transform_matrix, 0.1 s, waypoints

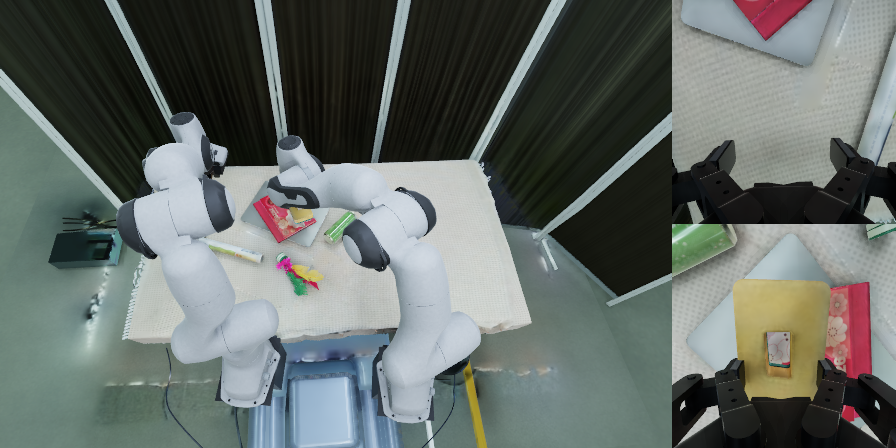R 529 166 116, 1 0 -100, -48 88 0, 56. L 546 473 162, 0 0 -100, -100 -1 0, 85. Camera -190 -17 1230, 50 2 -87, 8 -100 2
right matrix: -0.877 -0.480 0.007 0.529 -0.480 0.877 0.004 0.166 -0.008 0.000 -1.000 0.116; gripper: 0.056
left matrix: 0.014 -1.000 -0.001 0.546 -1.000 -0.014 -0.003 0.473 0.003 0.001 -1.000 0.162; gripper: 0.085

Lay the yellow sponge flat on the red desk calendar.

right matrix: -0.871 -0.491 -0.004 0.557 -0.491 0.871 -0.001 0.210 0.004 0.001 -1.000 0.086; gripper: 0.016
left matrix: 0.005 -1.000 0.003 0.546 -1.000 -0.005 0.001 0.473 -0.001 -0.003 -1.000 0.161
